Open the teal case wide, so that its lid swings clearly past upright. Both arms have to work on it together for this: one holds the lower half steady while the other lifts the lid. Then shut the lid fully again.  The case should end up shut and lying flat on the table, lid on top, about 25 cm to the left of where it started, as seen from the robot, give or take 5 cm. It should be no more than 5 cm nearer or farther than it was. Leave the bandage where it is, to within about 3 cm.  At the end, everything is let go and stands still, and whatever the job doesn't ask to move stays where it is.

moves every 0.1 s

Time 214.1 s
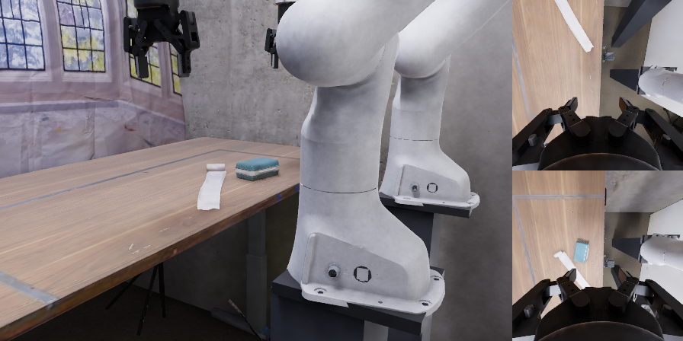C513 R521502556499600499585501447085e624418496 L459505449504600500587497450085e558417389

R496502501495500502500 L502505512503501498500
R493504503491499505500 L504509523506501496500
R490506506488498506500 L505514532508502494500
R489506505489499506500 L504514533507502494500
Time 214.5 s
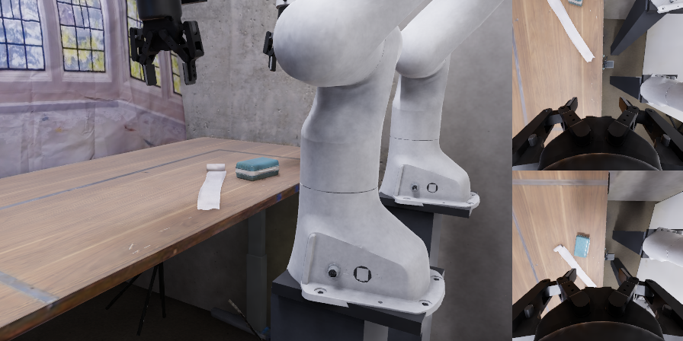C513 R519504557492599487585500448085e622416500 L461509458510599508586496448085e553415390

R487505504489499506500 L505513534508502495500
R488505505489499506500 L505513534508502495500
R489506505488499505500 L506514532508501495500
R489506505489498505500 L505514532507501494500
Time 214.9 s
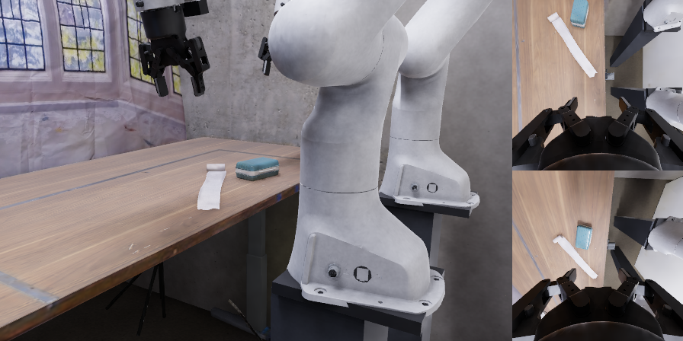C513 R514506559485594471586498449085e616413508 L464515472518597518584495446085e543412394

R488505504489498506500 L505513534507502495500
R489505505489499506500 L504513534507502495500
R489505505488499506500 L505514533508501495500
R489505505489499506500 L506514532508501494500
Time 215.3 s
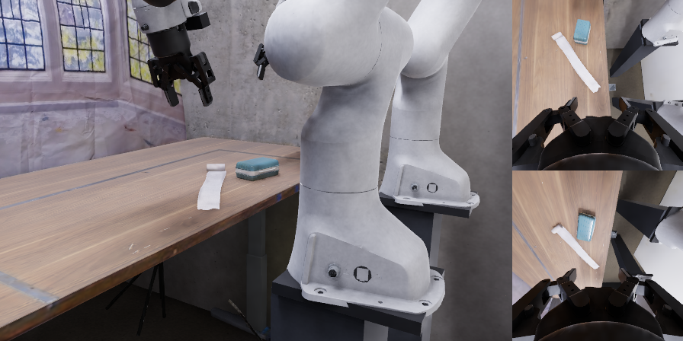C513 R510509561477587456587498451085e609411515 L466520486526593528582494443085e534410400

R488505505489498506500 L505514533508502495500
R489505505489498505500 L505514534508502495500
R489505506488499505500 L505514534508502495500
R488505506489499506500 L505515532507502494500
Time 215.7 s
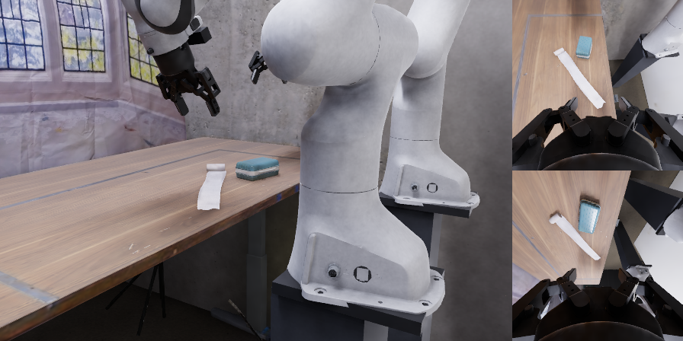C513 R506511563471576442588497453085e599410522 L469526499534587536580494440085e525410409

R489505505489499506500 L505514532507501494500
R489505505489499506500 L506515533508501495500
R489505506489498506500 L506515532508501495500
R489505506489498506500 L506515532508502495500
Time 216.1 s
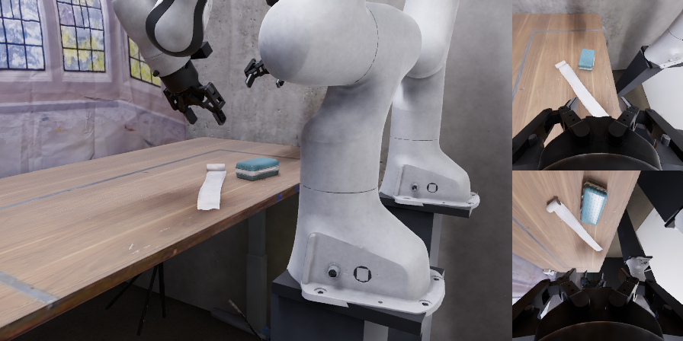C513 R502513564466563430589498455085e587411528 L472532512541580544578494438085e517411420

R488505506489499505500 L506515533507502495500
R489505506489499505500 L507515533507501495500
R490505506489499506500 L508516532508502495500
R490504507488499506500 L507516531508502495500
